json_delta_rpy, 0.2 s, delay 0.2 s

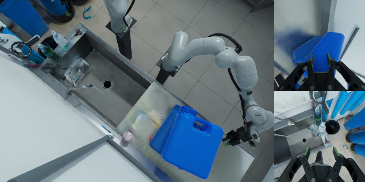R 303 -483 426, 43 -18 -88, -37 -93 1, 87. L 327 962 259, 84 -24 -49, 52 7 85, 53. Camera 598 393 1501, -14 -11 -98, -62 78 0

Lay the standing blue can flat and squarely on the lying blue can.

{"left": {"position": {"x": 24.6, "y": 1.1, "z": -1.8}, "rotation": {"roll": -0.8, "pitch": 0.6, "yaw": 0.3}}}
